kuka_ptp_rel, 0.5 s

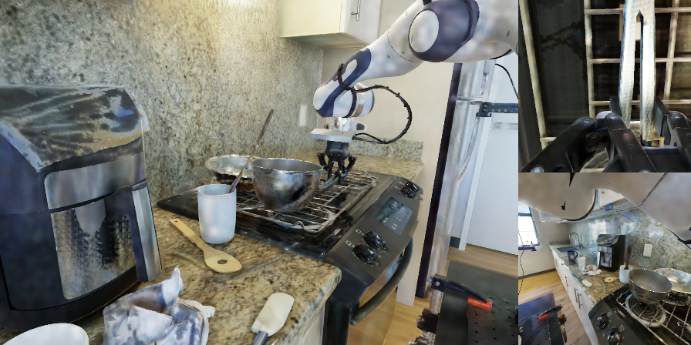R joints -37 50 -6 -73 7 122 45, 564 -488 55, 0 3 -100, 100 -2 0, 34. Camera 209 551 355, 52 -81 -25, -84 -55 2

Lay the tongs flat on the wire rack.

PTP_REL {A1 0.00, A2 0.14, A3 -0.01, A4 0.22, A5 0.00, A6 -0.12, A7 0.01}
GRIP(0.1)
